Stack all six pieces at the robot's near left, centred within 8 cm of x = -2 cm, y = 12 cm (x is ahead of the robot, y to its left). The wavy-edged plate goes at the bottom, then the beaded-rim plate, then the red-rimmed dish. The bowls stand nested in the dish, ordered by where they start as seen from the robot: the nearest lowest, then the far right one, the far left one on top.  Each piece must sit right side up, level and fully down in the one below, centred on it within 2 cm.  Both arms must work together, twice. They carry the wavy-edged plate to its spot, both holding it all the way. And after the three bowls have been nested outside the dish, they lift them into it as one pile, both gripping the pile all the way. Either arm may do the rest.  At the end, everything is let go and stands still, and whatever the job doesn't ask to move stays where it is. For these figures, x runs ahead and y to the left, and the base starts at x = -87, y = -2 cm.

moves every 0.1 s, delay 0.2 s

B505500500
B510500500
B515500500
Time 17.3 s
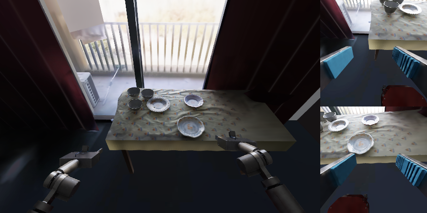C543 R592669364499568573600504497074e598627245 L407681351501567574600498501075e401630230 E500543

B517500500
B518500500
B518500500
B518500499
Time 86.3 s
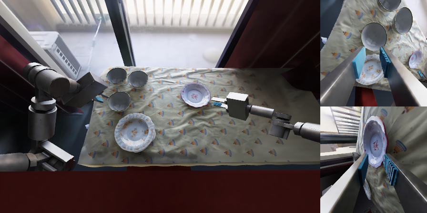C562 R577673349434553553541585467028e643589262 L436642335519593532580467550026e410615266 E500562

R503503500500500499500
R503503500
R502502501499500499500
R502502501
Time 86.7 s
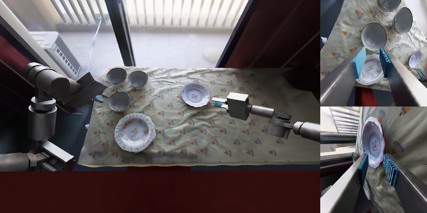C562 R579674349434553553542585467028e643589263 L436642335519593532580467550026e410615266 E500562

hold
hold
hold
hold
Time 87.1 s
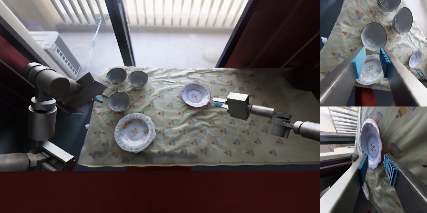C562 R579675350435555552543584466028e642589264 L436642335519593532580467550026e410615266 E500562

R498505501
R497511502
R496512502
R495511502
R495511502
R495509502
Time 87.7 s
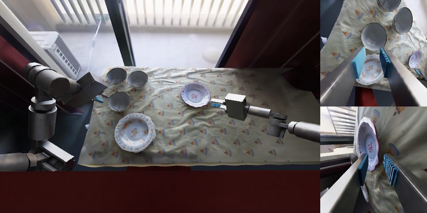C562 R578679351435555552542584466028e639592265 L436642335519593532580467550026e410615266 E500562

R493508504
R492508506
R493506504
R494504504
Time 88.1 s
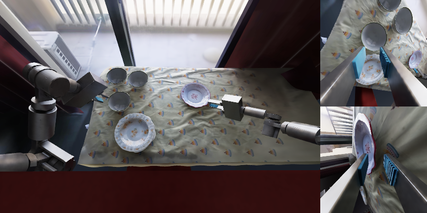C562 R576683352435555552543584466028e634595267 L436642335519593532580467550026e410615266 E500562

R493505505
R493504505
R494503504
R497502502500500500472
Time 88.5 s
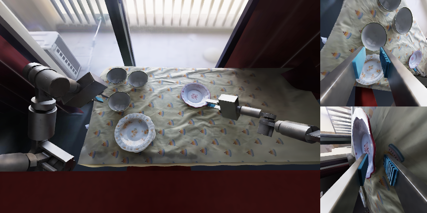C562 R573686354435555552543584466028e630598269 L436642335519593532580467550026e410615266 E500562

R499500500500500500472
R500499500501500500494
R501501500501500499494
R501501500500500499494
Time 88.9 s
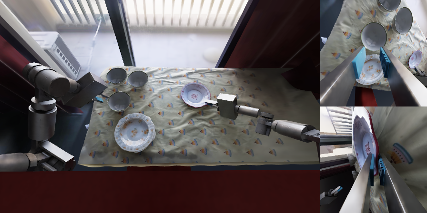C562 R572685355434554553541584465007e628599270 L436642335519593532580467550026e410615266 E500562

R500492499502499502494
R499483499505499505494
R494480496504499505495
R489480493503499504500
